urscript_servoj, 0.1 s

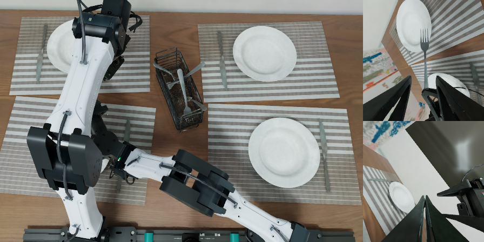R joints 66 152 105 65 35 -66, 372 309 174, 86 46 24, 8 -59 81, 2. L joints -10 116 114 -77 -29 25, 433 267 202, 24 45 -86, -45 -74 -51, 46. Camera 28 50 907, 34 -2 -94, 1 -100 2
servoj([1.1486, 2.6588, 1.8252, 1.1425, 0.6186, -1.1535]) # right
rq_move(250) # right
servoj([-0.1719, 2.0325, 1.9887, -1.3397, -0.5044, 0.4293]) # left
rq_move(125) # left

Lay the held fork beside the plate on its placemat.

servoj([1.1569, 2.6771, 1.8500, 1.1556, 0.6535, -1.1660]) # right
rq_move(255) # right
servoj([-0.1959, 2.0281, 1.9688, -1.3504, -0.5383, 0.3877]) # left
rq_move(126) # left
